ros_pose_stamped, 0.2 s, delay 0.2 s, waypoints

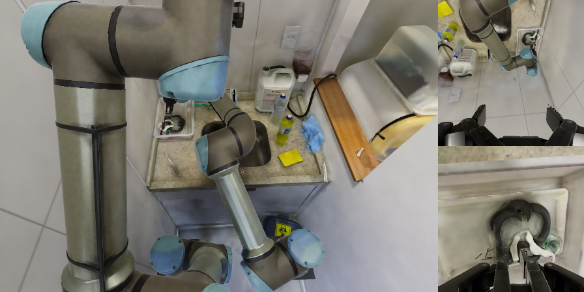R 731 308 90, -6 22 -97, -99 8 7, 20. L 367 68 789, 71 6 -71, 2 100 10, 88. Camera -123 48 1062, 55 -1 -84, -4 -100 -2
right_pose: {position: {x: 0.7307, y: 0.3079, z: 0.0896}, orientation: {x: -0.672, y: 0.732, z: 0.099, w: 0.053}}
right_gripper: {position: 0.0199}
left_pose: {position: {x: 0.3671, y: 0.0678, z: 0.7887}, orientation: {x: 0.027, y: 0.923, z: 0.042, w: 0.381}}
left_gripper: {position: 0.0876}

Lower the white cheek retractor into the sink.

right_pose: {position: {x: 0.7289, y: 0.3144, z: 0.0636}, orientation: {x: -0.679, y: 0.725, z: 0.100, w: 0.052}}
right_gripper: {position: 0.0200}
left_pose: {position: {x: 0.3670, y: 0.0673, z: 0.7892}, orientation: {x: 0.028, y: 0.923, z: 0.042, w: 0.382}}
